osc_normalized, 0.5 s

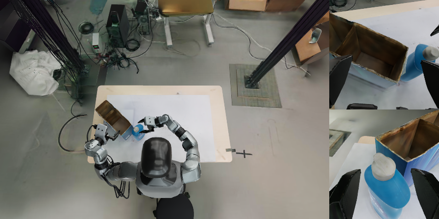R 252 129 201, -20 91 -36, 98 21 -2, 55. L 222 279 257, 75 -33 -57, -36 -93 6, 82. Camera -17 -9 1191, 37 0 -93, 3 -100 2

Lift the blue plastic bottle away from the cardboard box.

[-0.003, 0.041, -0.027, 0.000, 0.000, 0.000, -0.33, 0.000, 0.000, 0.000, 0.000, 0.000, 0.000, -1.00]
